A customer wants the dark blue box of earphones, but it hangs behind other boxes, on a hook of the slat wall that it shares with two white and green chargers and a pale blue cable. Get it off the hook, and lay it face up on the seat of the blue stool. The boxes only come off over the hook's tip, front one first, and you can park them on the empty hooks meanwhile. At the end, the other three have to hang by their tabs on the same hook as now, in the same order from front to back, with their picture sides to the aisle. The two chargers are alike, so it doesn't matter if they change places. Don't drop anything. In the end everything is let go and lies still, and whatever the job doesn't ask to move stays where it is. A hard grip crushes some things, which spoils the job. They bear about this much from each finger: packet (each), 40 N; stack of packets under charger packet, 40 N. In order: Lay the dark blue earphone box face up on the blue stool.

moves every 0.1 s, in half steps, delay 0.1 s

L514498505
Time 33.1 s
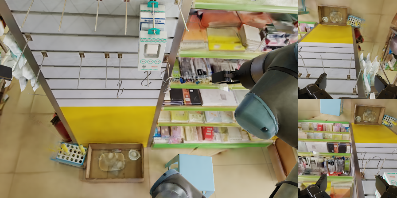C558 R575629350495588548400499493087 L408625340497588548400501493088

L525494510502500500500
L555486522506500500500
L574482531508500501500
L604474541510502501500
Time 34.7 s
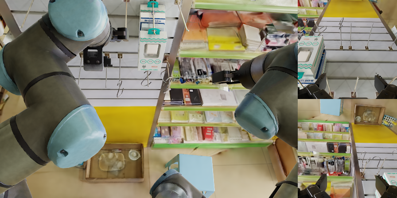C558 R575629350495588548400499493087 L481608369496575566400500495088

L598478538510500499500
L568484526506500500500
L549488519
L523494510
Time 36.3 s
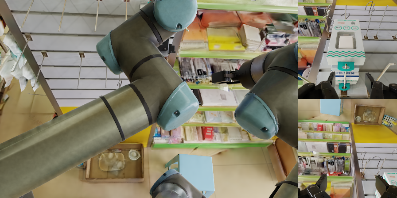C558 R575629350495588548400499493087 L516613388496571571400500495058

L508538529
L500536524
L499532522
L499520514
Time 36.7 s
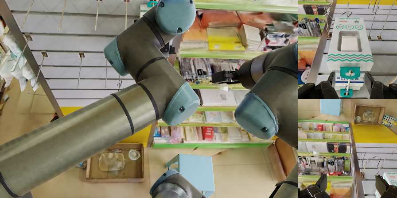C558 R575629350495588548400499493087 L517619393497571571400500495058

L500510506
hold
hold
hold
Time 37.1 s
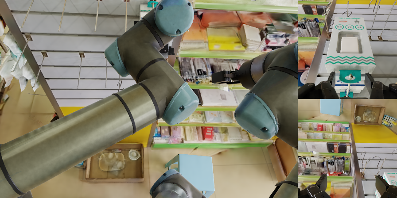C558 R575629350495588548400499493087 L517621394496571571400500495058

hold
L500500500500500500460
L500500500500500500460
L500500500500500500460
L500500500500500500460
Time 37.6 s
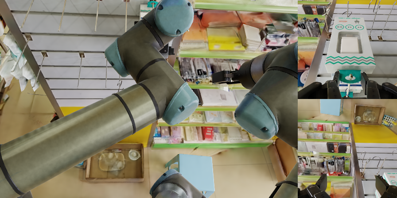C558 R575629350495588548400499493087 L517621394496571571400500495041

L500500500500500500461
L500500500500500500461
L500500500500500500461
hold
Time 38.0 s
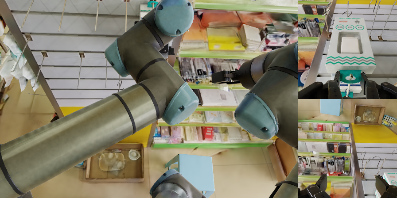C558 R575629350495588548400499493087 L517621394497571571400500495040

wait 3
L498496496
L499492490498500500490
L499494486488500501490
L503498486478502499490
L501500488472500498490
L501504488470500498490
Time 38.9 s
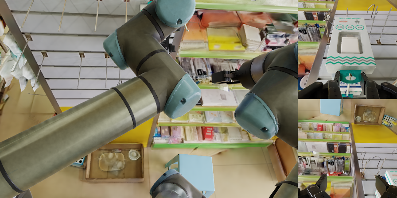C558 R575629350495588548400499493087 L517621392497577564400500495040

L501498486478500501490
L501496486488500499490
L501490484
L501486480
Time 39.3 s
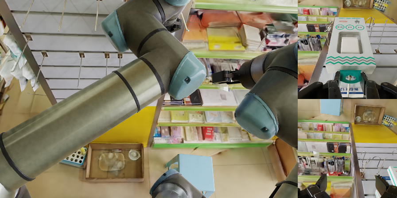C558 R575629350495588548400499493087 L517620390497584554400500495039

L502480470
L500478464
L499476456
L495476454
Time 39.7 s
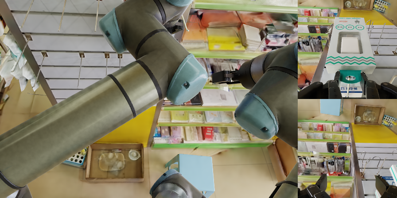C558 R575629350495588548400499493087 L517617385497584554400500495039

L472480462
L452488475
L415494486
L394494491
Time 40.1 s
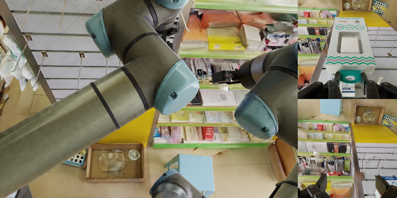C558 R575629350495588548400499493087 L512614378497584554400500495039

L374494492
L372494492
L374494492
L378494492
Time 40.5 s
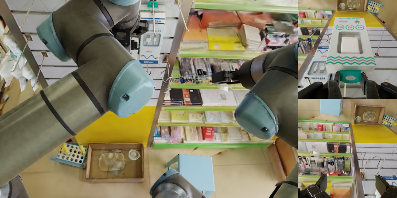C558 R575629350495588548400499493087 L490614377497584554400500495039

L404496496
L424498499
L461504512
L479508519
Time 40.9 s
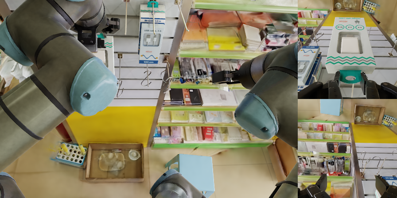C558 R575629350495588548400499493087 L473613376497584554400500495039

L497506516
L499504508
hold
hold
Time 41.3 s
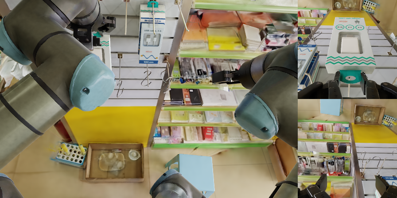C558 R575629350495588548400499493087 L471614378497584554400500495039

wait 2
L499504508
L499508514
L499510522
L501512522
L501510522
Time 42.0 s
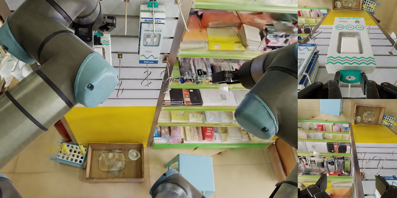C558 R575629350495588548400499493087 L471616381497584554400500495039

L499510522
L497510522
L497508522
L497508520
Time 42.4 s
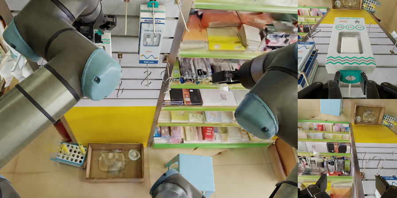C558 R575629350495588548400499493087 L471618385497584554400500495039

L499506518
L499504520510500501490
L499500522518500501490
L496500524526500502490
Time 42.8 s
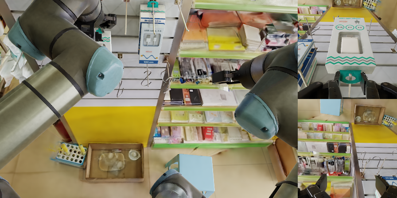C558 R575629350495588548400499493087 L471619389497582557400500495039

L498498524526500502490
L501500522522500501490
L501498518518500501490
L499498510510500501490
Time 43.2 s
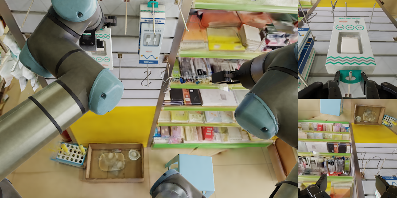C558 R575629350495588548400499493087 L470619393496573568400500495039

hold
hold
hold
L500498498500500500515
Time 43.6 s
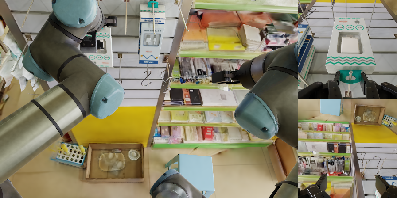C558 R575629350495588548400499493087 L470619394496571571400500495039

L500498498500500500515
L500500500500500500515
L500500500500500500511
L501488492
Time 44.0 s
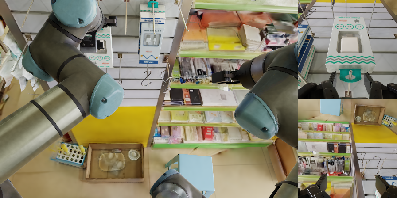C558 R575629350495588548400499493087 L470619394496571571400500495054

L501476484
L508460474
L514454473
L541466487
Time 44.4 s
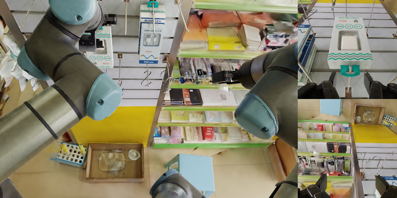C558 R575629350495588548400499493087 L471614391496571571400500495054

L560482502
L595500520
L612504527
L630508534
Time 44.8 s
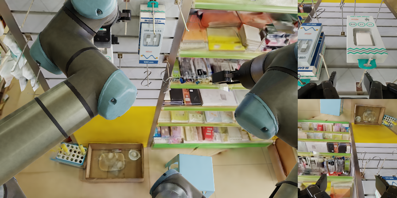C558 R575629350495588548400499493087 L483611391496570571400500495054

L632508537
L626508534
L618508532
L588516530
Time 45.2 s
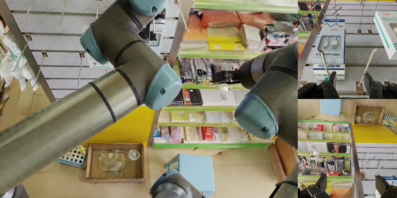C558 R575629350495588548400499493087 L507612398496570571400500495054

L564524528
L530534528
L516536529
L502538526
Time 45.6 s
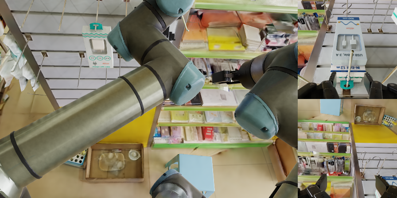C558 R575629350495588548400499493087 L517616403496571571400500495054

L498538524
L499524514
L500512506
hold
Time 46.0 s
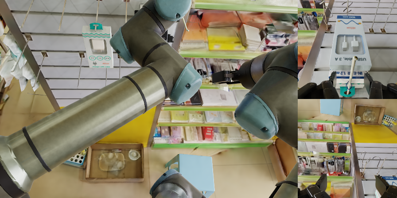C558 R575629350495588548400499493087 L517621406496571571400500495054

hold
R500500500500500500468 L500502500500500500460
R500500500500500500468 L500502500500500500460
R500500500500500500469 L500502500500500500460
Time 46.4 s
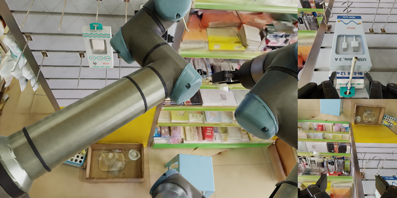C558 R575629350495588548400499493079 L517621406496571571400500495046

R500500500500500500484 L500500500500500500462
L500500500500500500466
L500500500500500500466
L500500500500500500466
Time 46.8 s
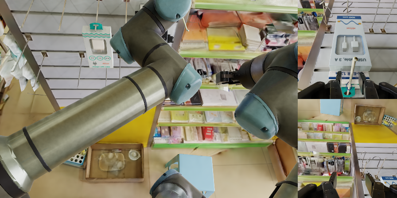C558 R575629350495588548400499493056 L517621406496571571400500495035

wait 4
L498496496
L499490490
L498490474
L499494460
L499500454
L501500456498500500490
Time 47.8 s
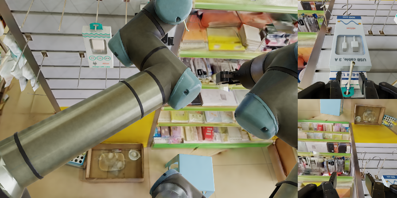C558 R575629350495588548400499493056 L517620401496571571400500495035

L500502464488500499490
L500502470480500499490
L500500472474500498490
L498502472474500498490
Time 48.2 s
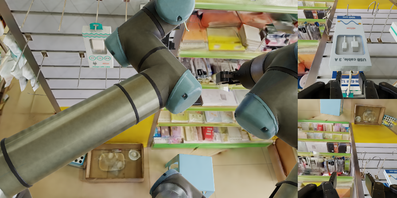C558 R575629350495588548400499493056 L517621395497576565400500495035

L500500476478500499490
L499498480484500499490
L499492482492500499490
L499488482
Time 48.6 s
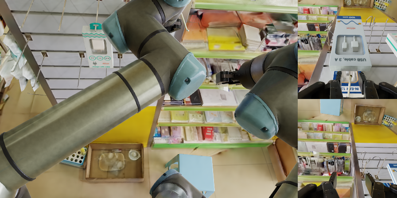C558 R575629350495588548400499493056 L517621390497584555400500495035

L500484476
L502482472
R491490507 L497476458
R485480515504500500500 L493472447
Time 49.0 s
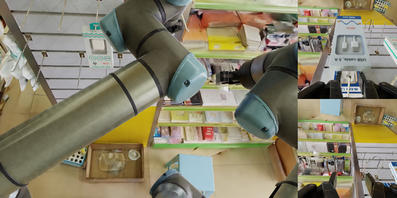C558 R575628350495588548400499493056 L518618386498584554400500495035

R468458532508500501500 L469476452
R457446543512502499500 L448484467
R440426558516502499500 L407492478
R434418566518502499500 L385492481
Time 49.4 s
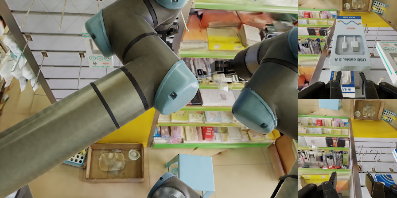C558 R569621356496585553400499494056 L511615378497584554400500495035

R423418571518502501500 L363494483
R417426575518502501500 L361496483
R411444572516502501500 L357496481
R409458572514500499500 L359496481
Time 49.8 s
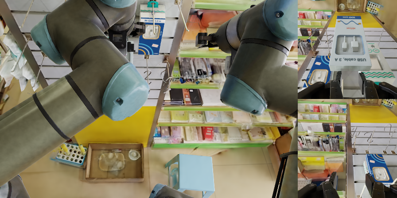C558 R555607369496578562400500495056 L488614375497584554400500495035

R407476570508500501500 L375494484
R405486570508500501500 L389496487
R403498568506500500500 L422496491
R402504566508500501500 L442498492
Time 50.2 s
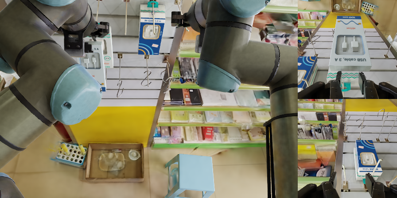C558 R538602381496574567400500495056 L466613372497584554400500495035

R410504560506500500500 L476498496
R418504557506500500500 L488500499
R441502542 L500498500
R456504529504500500500
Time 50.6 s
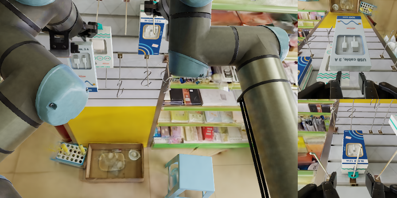C558 R522603392496572570400500495056 L461613371498584554400500495035

R479500513
R490500505
hold
hold
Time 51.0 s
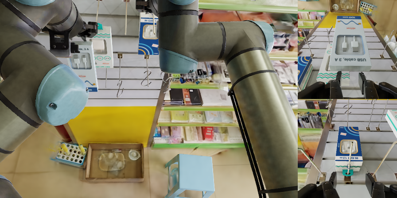C558 R518603395496571571400500495056 L461613371498584554400500495035

hold
R499506512500500500480
R501512522500500500480
R499524546500500500480
R498530560500500500495
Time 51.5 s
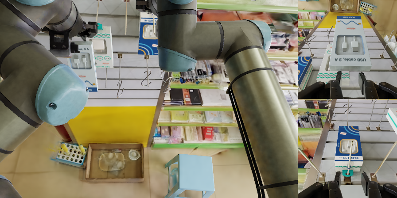C558 R518605397496571571400500495038 L461613371498584554400500495035

R497536570
R498538566
R499536552
R499534540
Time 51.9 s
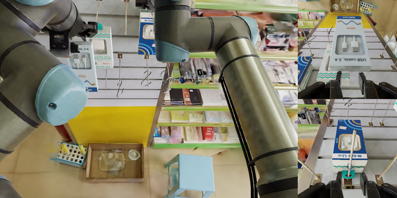C558 R518611409496571571400500495036 L461613371498584554400500495035

R500532530
R500536528
R501534522
R501530518
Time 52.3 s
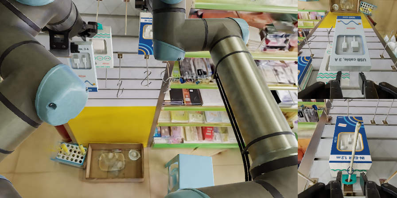C558 R517617415496571571400500495036 L461613371498584554400500495035

R499518510
R500510504
hold
hold
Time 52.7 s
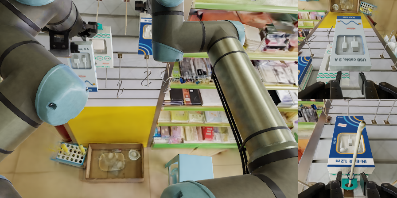C558 R517620416496571571400500495036 L461613371498584554400500495035

hold
hold
R500500500500500500464
R500500500500500500464
R500500500500500500464
